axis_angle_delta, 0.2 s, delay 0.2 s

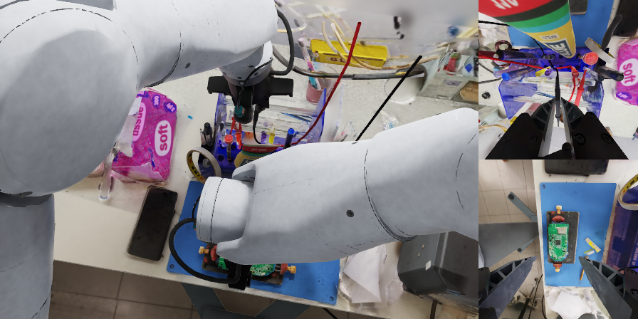R 223 7 120, 0 -5 -100, 100 0 0, 72. L 480 37 188, 12 -14 -98, -5 99 -15, 10. Camera 121 2 790, 38 7 -92, 18 -98 0

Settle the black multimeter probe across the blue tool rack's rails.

right position: 0.0 0.0 0.0; gripper: 7.2
left position: 0.0 -0.1 -0.7; rotation: -0.50 -0.77 0.40 0.1; gripper: 0.4
